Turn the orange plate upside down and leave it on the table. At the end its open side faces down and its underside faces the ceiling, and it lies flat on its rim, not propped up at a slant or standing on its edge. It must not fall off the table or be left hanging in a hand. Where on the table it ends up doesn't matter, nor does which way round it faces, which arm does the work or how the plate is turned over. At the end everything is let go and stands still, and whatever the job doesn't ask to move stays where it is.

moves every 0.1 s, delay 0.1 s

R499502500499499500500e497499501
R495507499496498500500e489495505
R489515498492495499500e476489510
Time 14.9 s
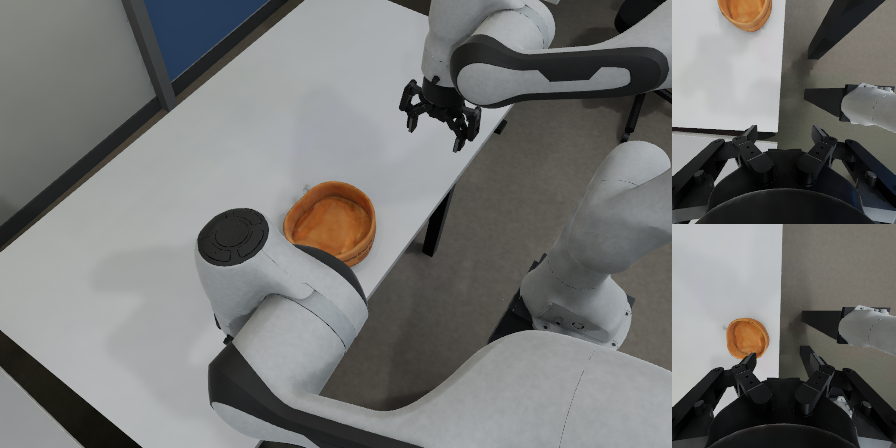C556 R544694424500600497583499445085e642609361 L474694319499600501585501448085e574610255

R481527497487493499500e460483519
R474539498482491499500e441478529
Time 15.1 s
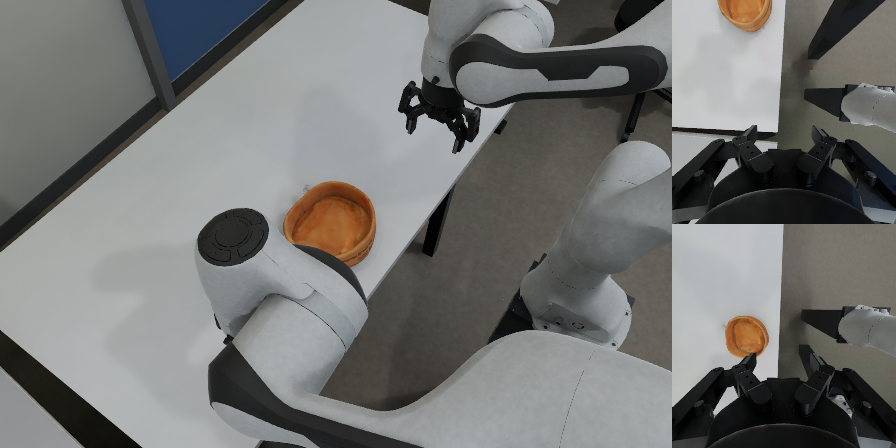C556 R542696423499600493585497448085e640608362 L474694319499600501585501448085e574610255

R467551500477490500500e425476540
R462560502474489501500e412477552
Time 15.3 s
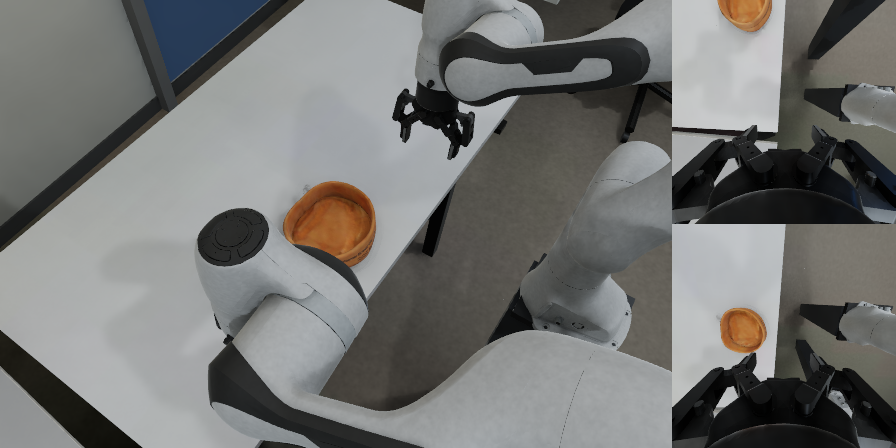C556 R539701421498599483588493452085e633605365 L474694319499600501585501448085e574610255

R458568503472489503500e404483563
R457574504471491506500e402493572
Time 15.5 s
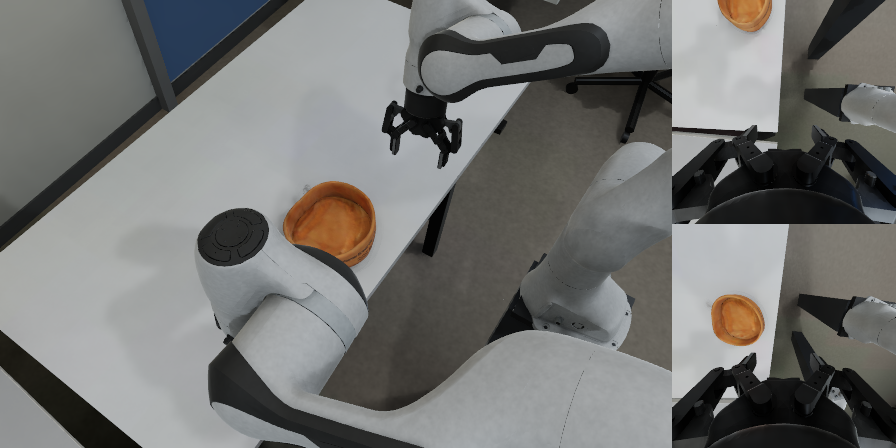C556 R534710421498596471590490459085e623602371 L474694319499600501585501448085e574610255

R457579504471493509500e404504579
R460582504472495511500e410515583
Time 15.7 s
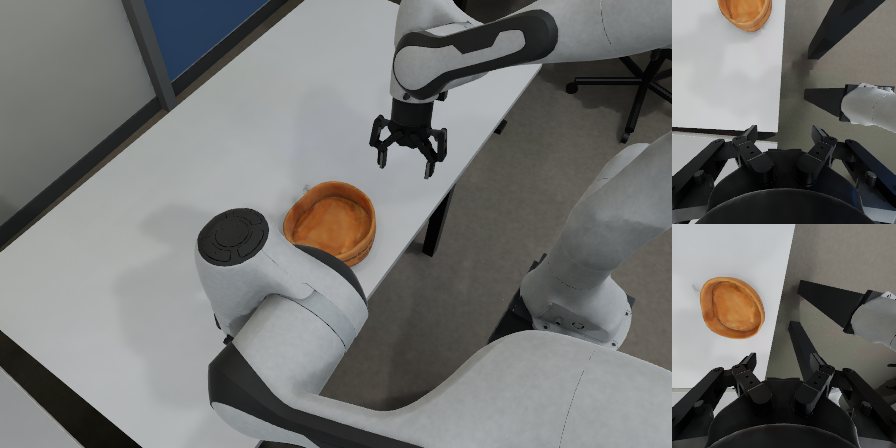C556 R529720421495590457592488464085e610601381 L474694319499600501585501448085e574610255

R463583503474498513500e418526583
R467581503477500514500e429534581
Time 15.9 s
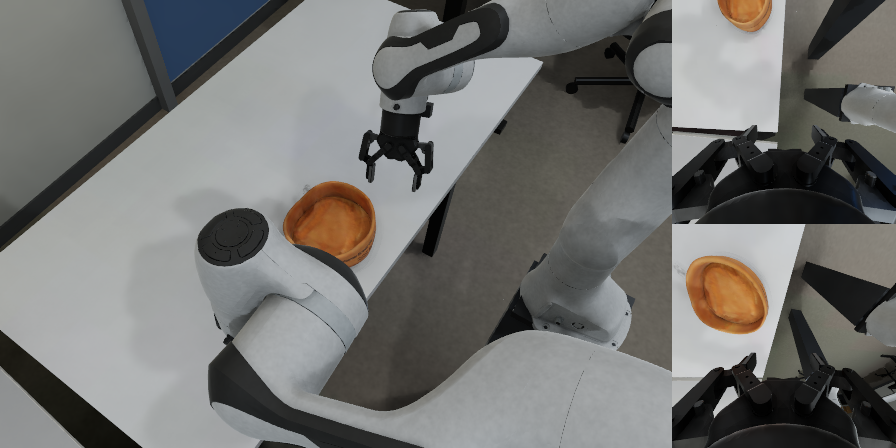C556 R524732421490583446594490467085e599604392 L474694319499600501585501448085e574610255

R471576502480502514500e440540576
R475568501483504514500e452542568
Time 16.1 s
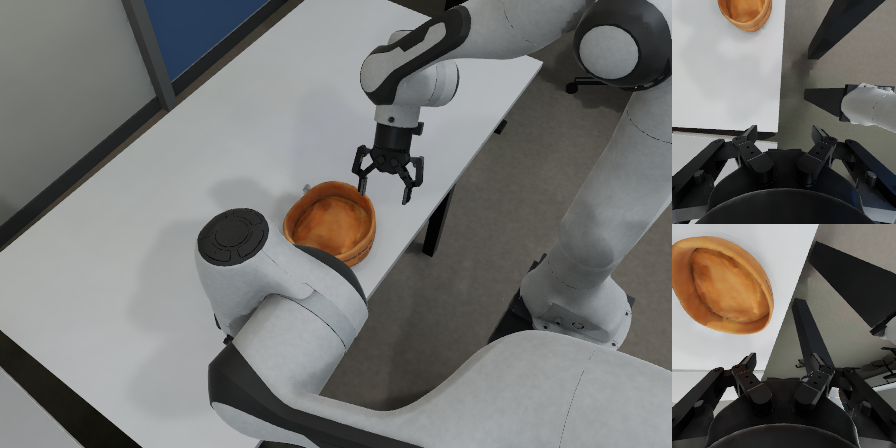C556 R521743421484576437594493467085e590608402 L474694319499600501585501448085e574610255

R479558500486505512500e463540558
R482547500489505510500e473535546
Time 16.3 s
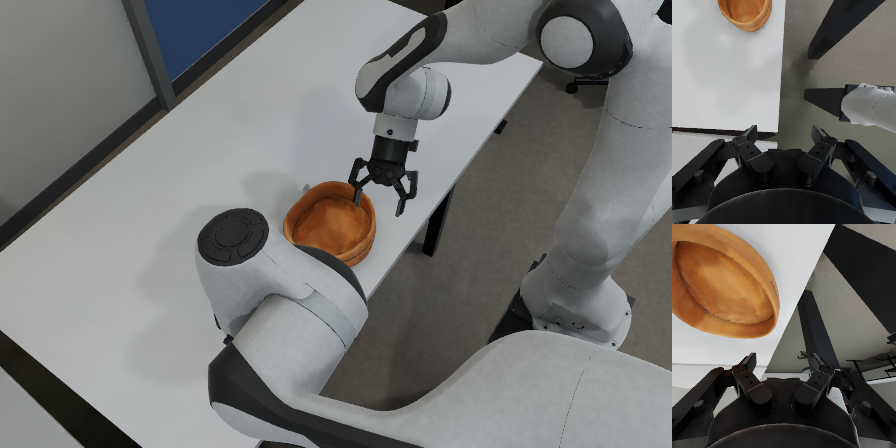C556 R519753421478570432594496465085e584613411 L474694319499600501585501448085e574610255

R486532500493504507500e482526532
R488518500496502505500e490516519
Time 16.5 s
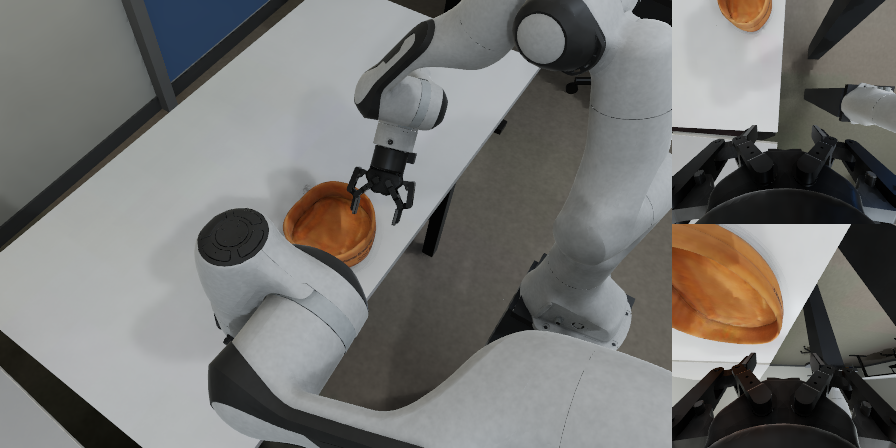C556 R518759421474566430593498464085e580618416 L474694319499600501585501448085e574610255

R490507500498501504500
R491502500499501503500
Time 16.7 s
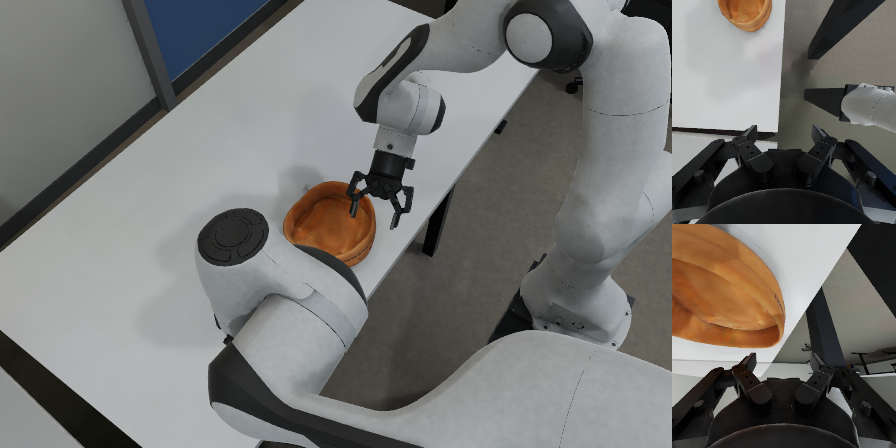C556 R517761421473565429593498463085e579619418 L474694319499600501585501448085e574610255

R492500500
R494501499
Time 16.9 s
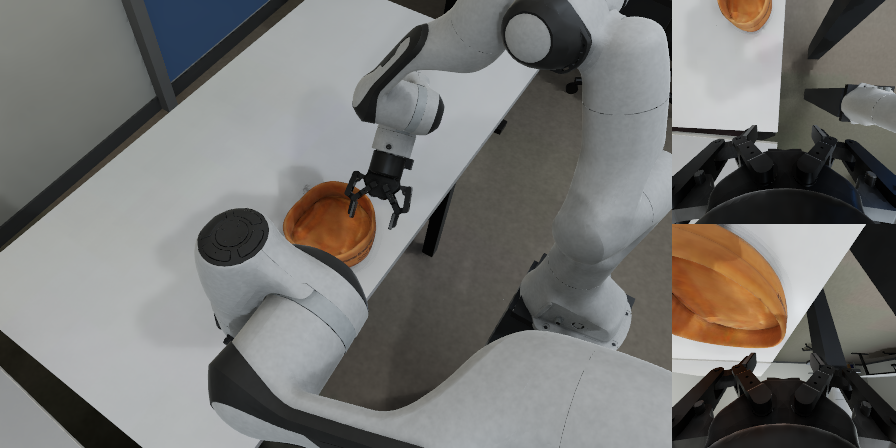C556 R516760421473565429593499464085e579619419 L474694319499600501585501448085e574610255

R496502499
R497502499
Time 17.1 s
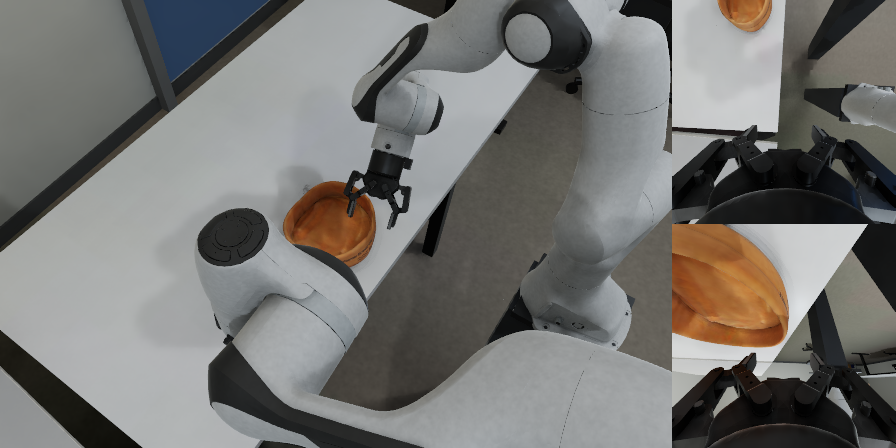C556 R515760421472565429593499463085e579619419 L474694319499600501585501448085e574610255

R499503500
R500503500
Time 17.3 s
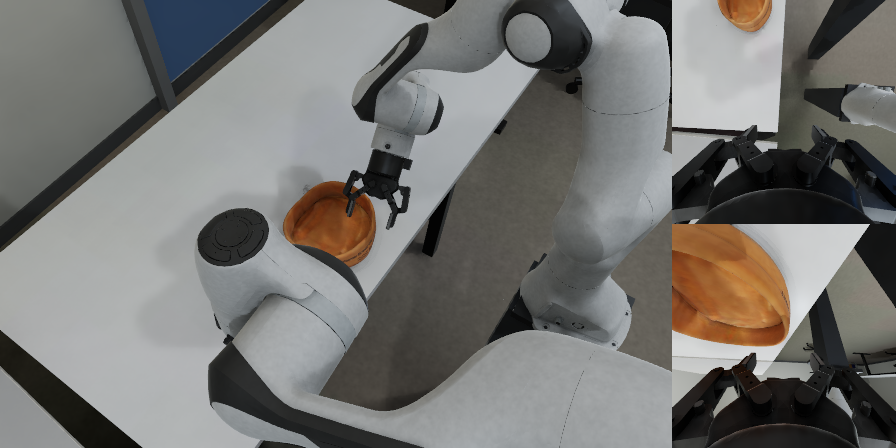C556 R515760421471564429593500463085e579620419 L474694319499600501585501448085e574610255

R500503500
R500502500
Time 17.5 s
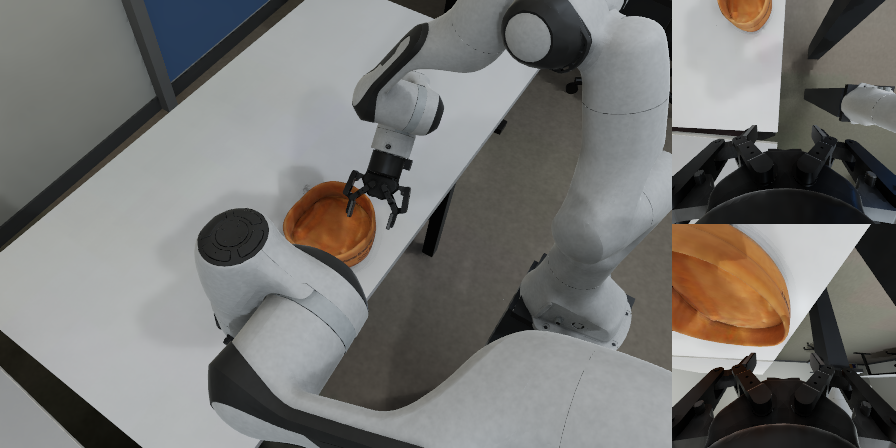C556 R515760421471564429593500462085e579620419 L474694319499600501585501448085e574610255

hold
hold
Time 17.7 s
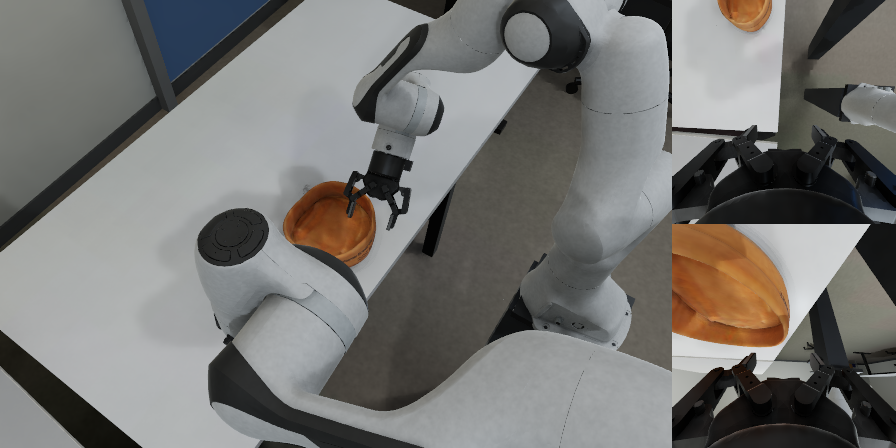C556 R516761421471564429593500463085e579620419 L474694319499600501585501448085e574610255

hold
hold
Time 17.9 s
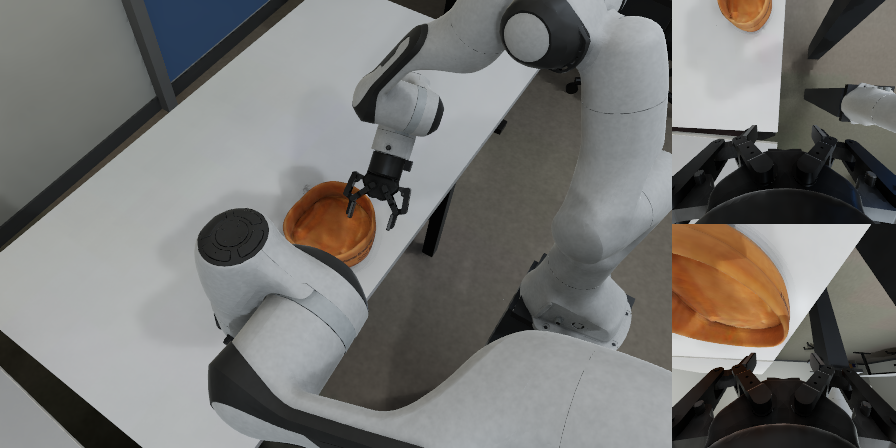C556 R515761421471564429593500463085e579620419 L474694319499600501585501448085e574610255

hold
hold
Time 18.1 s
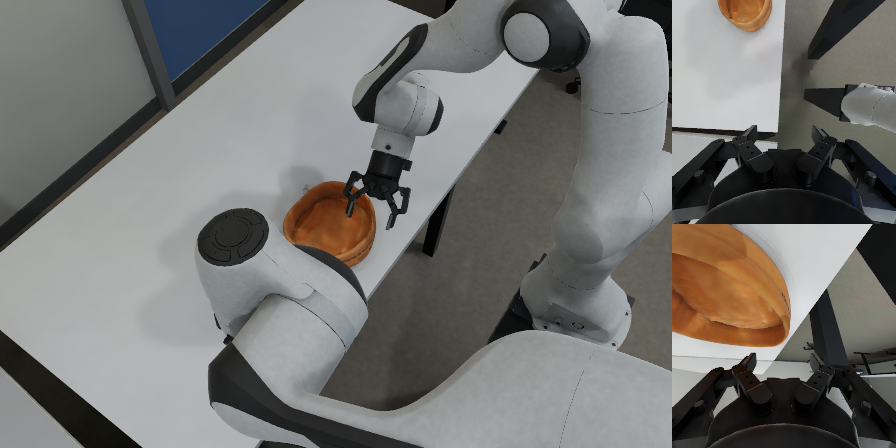C556 R515761421471564429593500463085e579620419 L474694319499600501585501448085e574610255

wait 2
R499510499500500500487
R499520499500500500487
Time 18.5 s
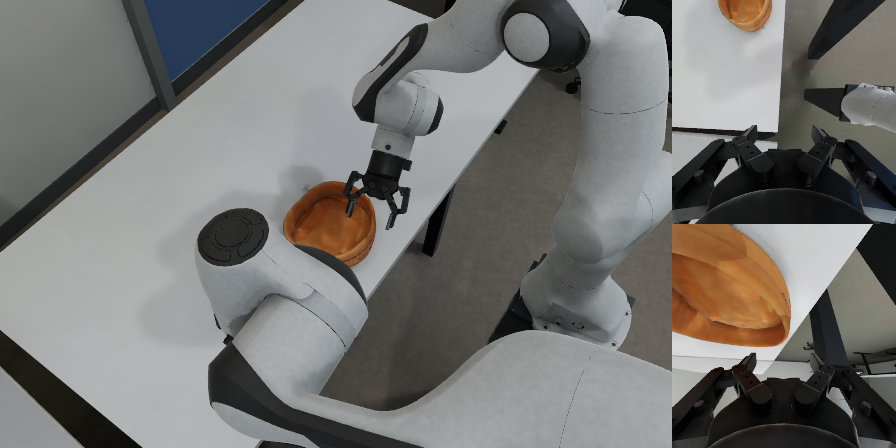C556 R515761421471564429593500462084e579620420 L474694319499600501585501448085e574610255

R498530498500500500475
R498537498500499500487
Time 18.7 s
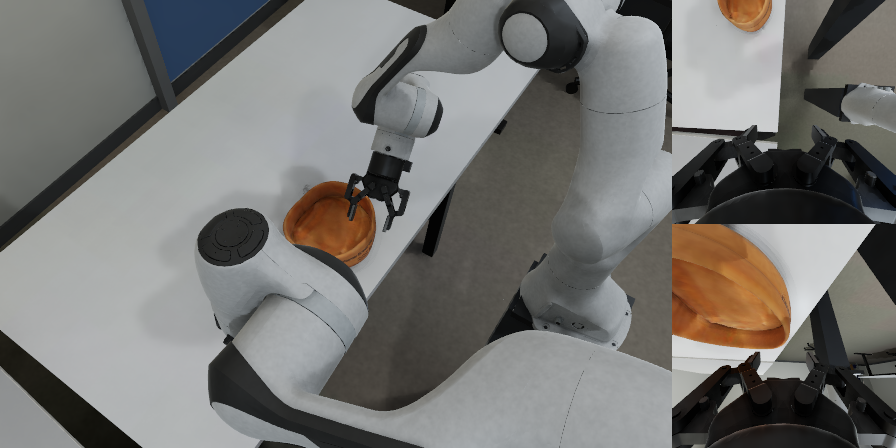C556 R515764421471564429593500462071e578622421 L474694319499600501585501448085e574610255

R497535499500499500479
R497531499500499500491
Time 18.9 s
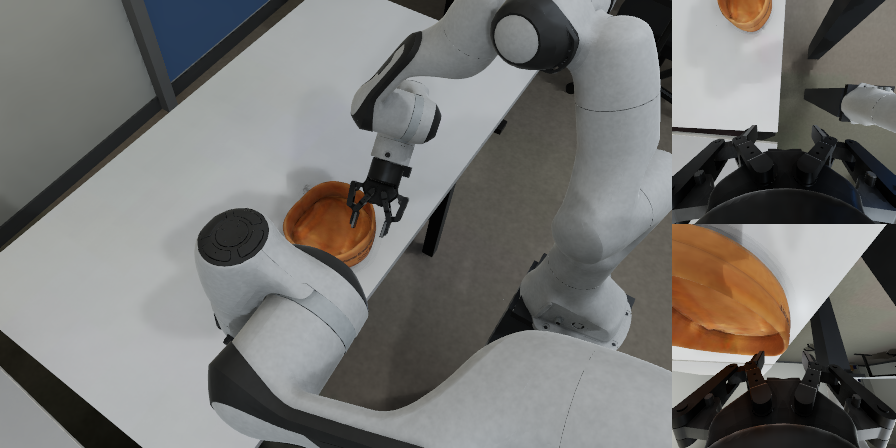C556 R516769420471565429593500463059e576625424 L474694319499600501585501448085e574610255

R496522500500500500487
R496515501
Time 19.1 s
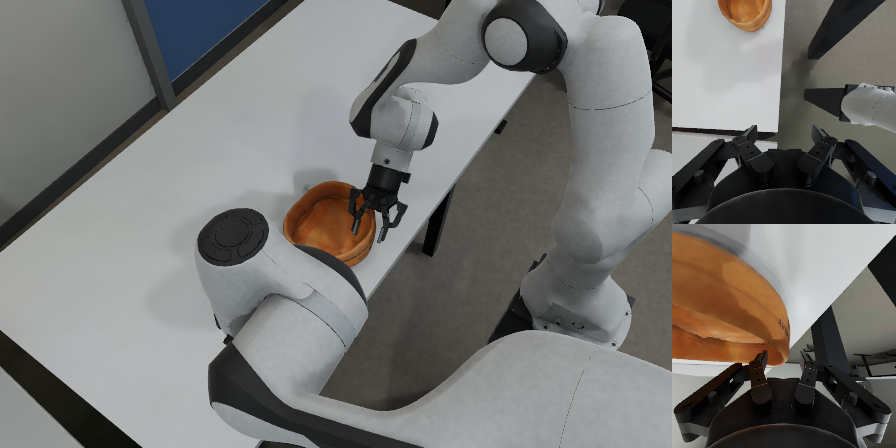C556 R515774420472564429593500463051e574628426 L474694319499600501585501448085e574610255

R496507501500500501487
R497502501500499501491
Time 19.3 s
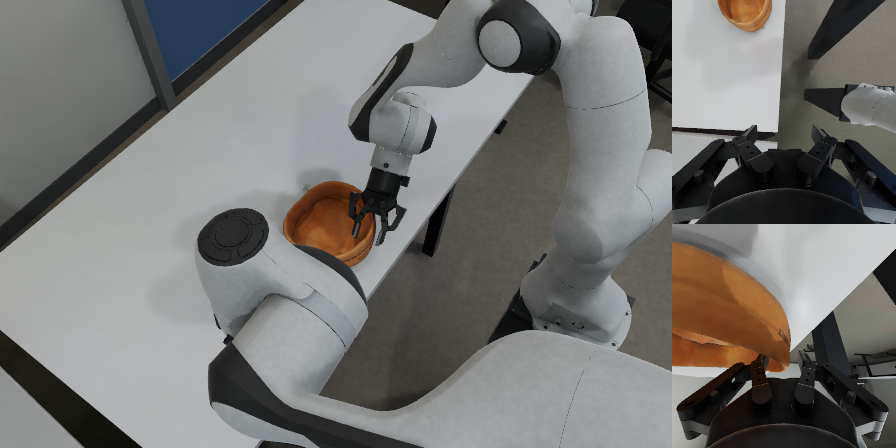C556 R515775420471564429593499462046e573629427 L474694319499600501585501448085e574610255

R497500501501499501492
R498499500
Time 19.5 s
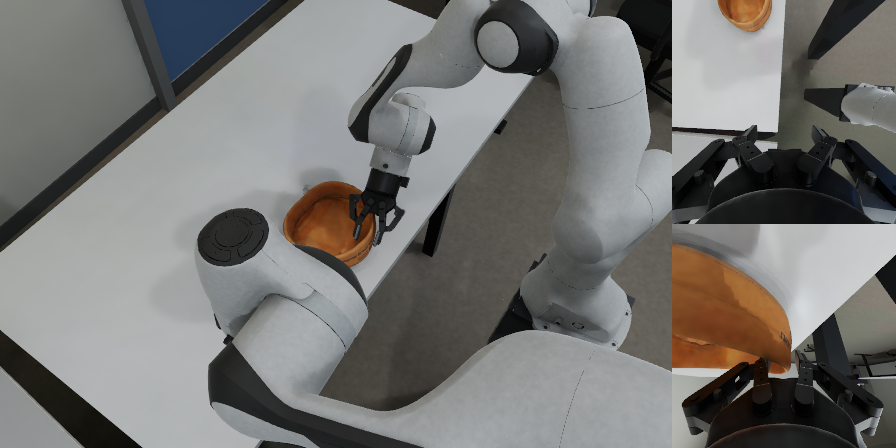C556 R515776420471564429593500462038e573630427 L474694319499600501585501448085e574610255

hold
hold
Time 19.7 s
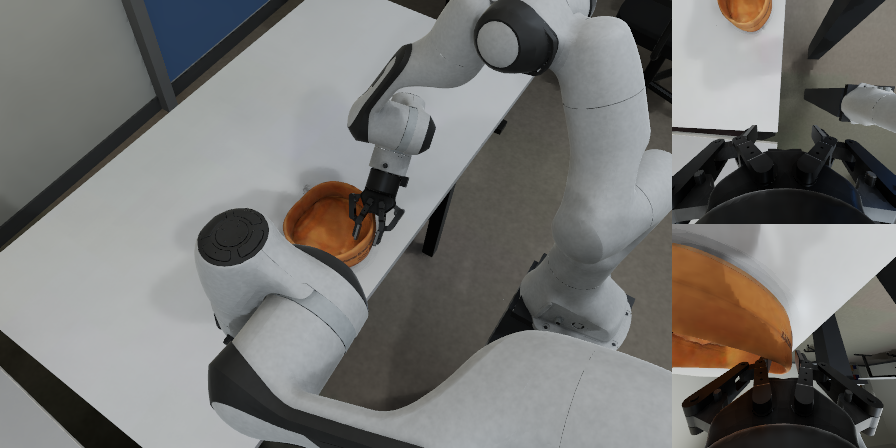C556 R515776420471564429593500463038e573630427 L474694319499600501585501448085e574610255

hold
hold
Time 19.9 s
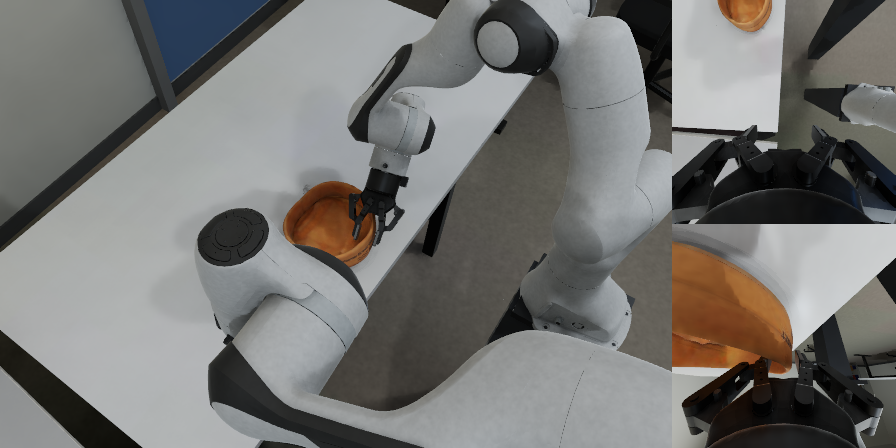C556 R515776420471564429593500463038e573630427 L474694319499600501585501448085e574610255

hold
hold
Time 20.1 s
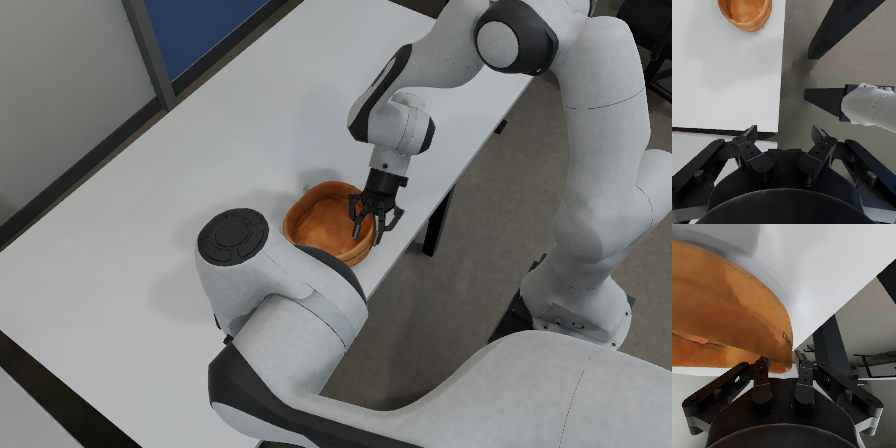C556 R514776420471564429593501463038e573630427 L474694319499600501585501448085e574610255

R500499501500500499486
R501498501500500499486
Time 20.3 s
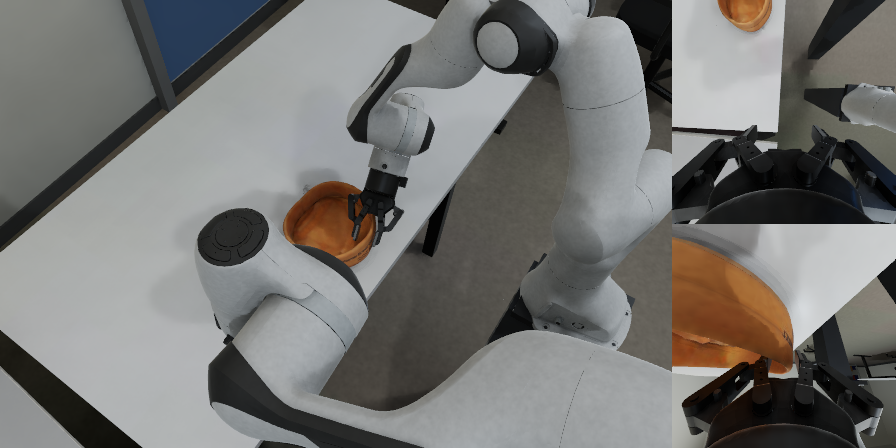C556 R514776420471564429593501463038e573630427 L474694319499600501585501448085e574610255

R501498501500500499462
R502497501500500499475
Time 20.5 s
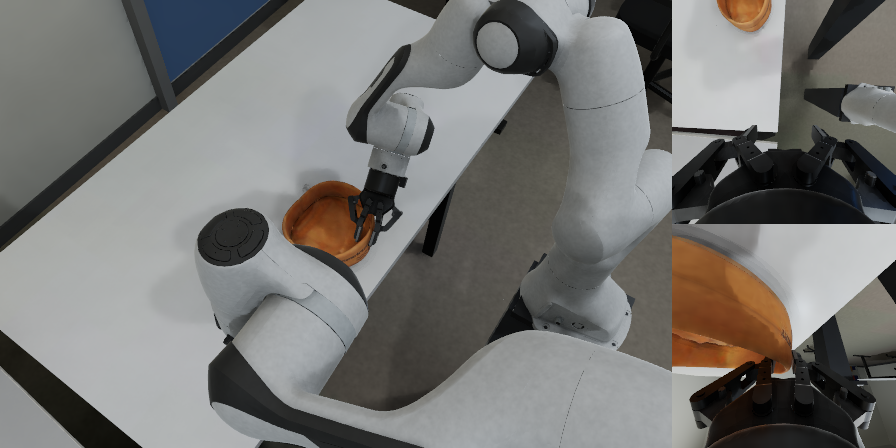C556 R514776420471564429593501463023e573630427 L474694319499600501585501448085e574610255

R502497501500500499476
R502496501500500499488
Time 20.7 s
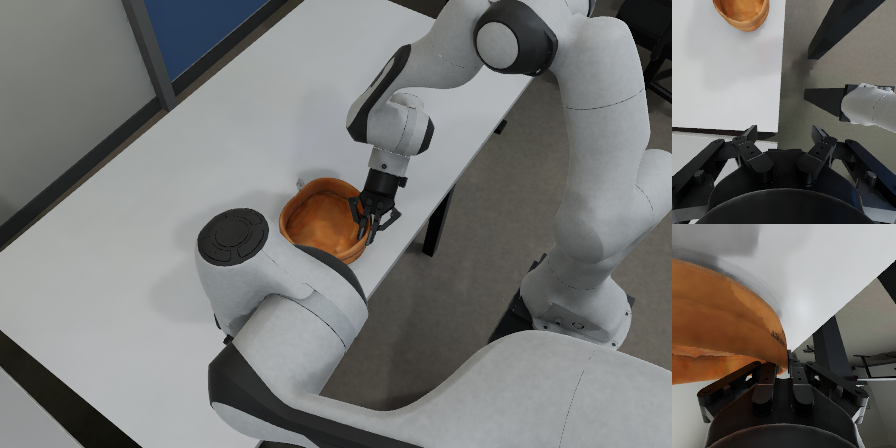C556 R514776420471564429593501463011e573630427 L474694319499600501585501448085e574610255

R502491501502500498488
R502487502504500497488
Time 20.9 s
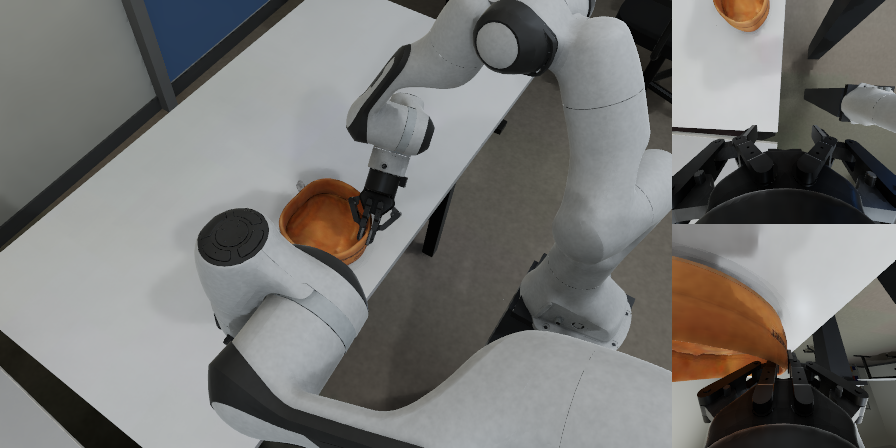C556 R514776420471565429593501463011e573630427 L474694319499600501585501448085e574610255

R503482503509499494490
R505479504513498491490
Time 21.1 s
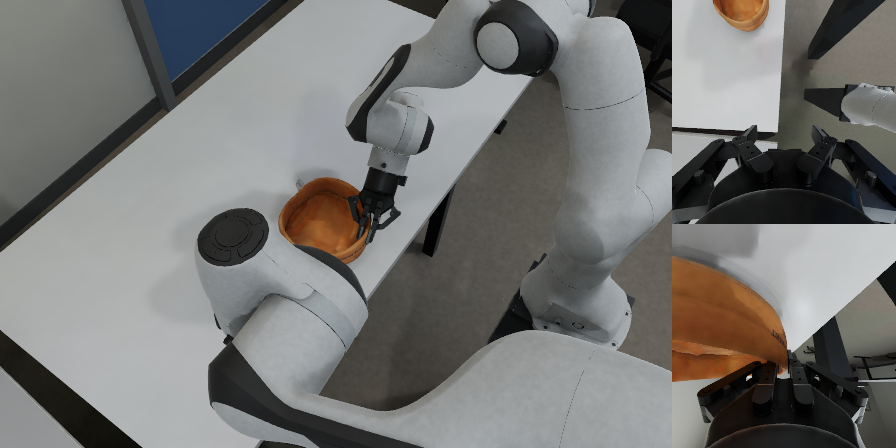C556 R513775422472567431593501463011e572629425 L474694319499600501585501448085e574610255

R509477504518497488490
R513475504521496486490
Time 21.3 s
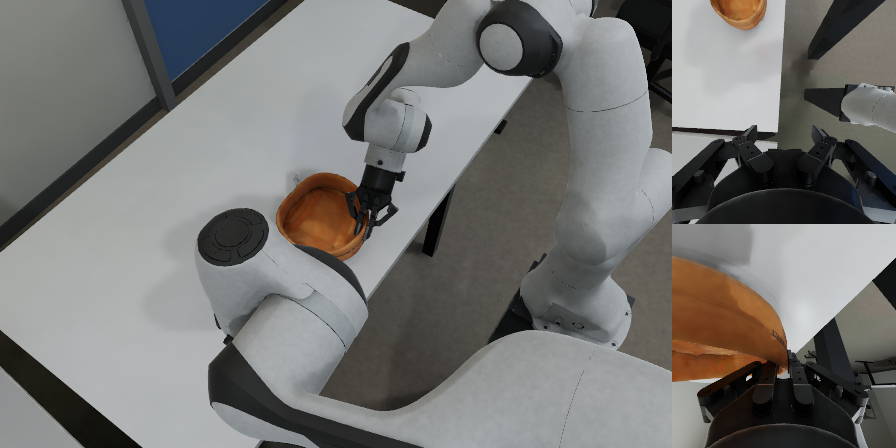C556 R512773423475573436593500463011e572626421 L474694319499600501585501448085e574610255

R515475505523495485490
R517475506524495484490
